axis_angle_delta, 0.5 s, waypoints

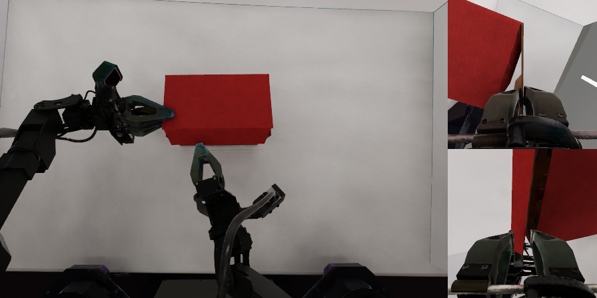R 326 26 272, 91 26 -33, -32 -8 -94, 19. L 397 88 264, 1 -100 0, 33 1 94, 3. Camera 298 -4 854, 7 -1 -100, -1 -100 1

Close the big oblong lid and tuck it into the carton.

right position: 2.1 -0.4 -3.1; rotation: -0.99 0.02 0.14 2.5; gripper: 2.0
left position: -0.5 -0.1 -1.2; rotation: 0.24 0.86 -0.46 1.9; gripper: 0.0
